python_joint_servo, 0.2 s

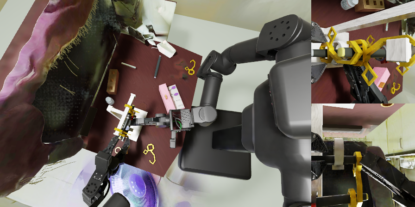R joints -24 -19 84 -106 59 72 -6, 472 42 139, 98 21 -5, 5 -2 100, 14. L joints -62 46 -70 -72 33 0 -72, 496 121 140, -13 -79 -60, -99 17 -1, 34. Camera 348 126 859, 4 -25 -97, -99 -17 0
right.servo_j([-0.421, -0.335, 1.458, -1.846, 1.028, 1.251, -0.107])
right.gripper.move(0.014)
left.servo_j([-1.090, 0.795, -1.221, -1.263, 0.571, -0.002, -1.258])
left.gripper.move(0.034)

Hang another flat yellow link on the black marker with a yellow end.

right.servo_j([-0.423, -0.335, 1.460, -1.846, 1.029, 1.252, -0.104])
right.gripper.move(0.027)
left.servo_j([-1.093, 0.793, -1.222, -1.263, 0.570, 0.009, -1.263])
left.gripper.move(0.047)
